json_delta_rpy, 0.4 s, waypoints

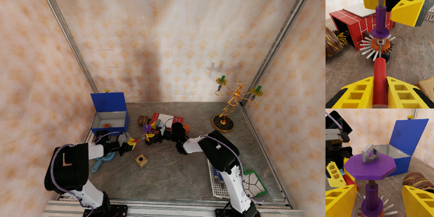R 387 126 132, 29 96 -5, 96 -28 3, 60. L 334 223 81, 46 -80 -39, -87 -50 1, 15. Camera -86 24 823, 69 3 -72, 4 -100 -1

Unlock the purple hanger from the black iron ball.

{"right": {"position": {"x": -3.8, "y": 12.9, "z": -18.6}, "rotation": {"roll": -2.4, "pitch": 3.2, "yaw": 1.8}, "grip": 0.66}, "left": {"position": {"x": 0.4, "y": 0.4, "z": 0.7}, "rotation": {"roll": 0.2, "pitch": -0.2, "yaw": 0.1}, "grip": 0.00}}
